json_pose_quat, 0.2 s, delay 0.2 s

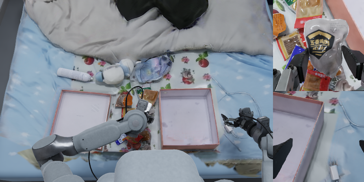R 408 -432 212, 68 20 -70, 28 -96 -1, 100. L 408 -11 164, 34 -16 -93, -38 -93 2, 50. Camera 27 32 1365, 40 0 -92, -1 -100 -1
{"right": {"position": [0.408, -0.432, 0.212], "rotation": [0.057, -0.914, -0.128, -0.380], "gripper": 0.100}, "left": {"position": [0.408, -0.011, 0.164], "rotation": [0.046, 0.964, -0.186, 0.186], "gripper": 0.050}}

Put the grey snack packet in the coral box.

{"left": {"position": [0.444, -0.118, 0.162], "rotation": [0.077, 0.909, -0.361, 0.195], "gripper": 0.045}}
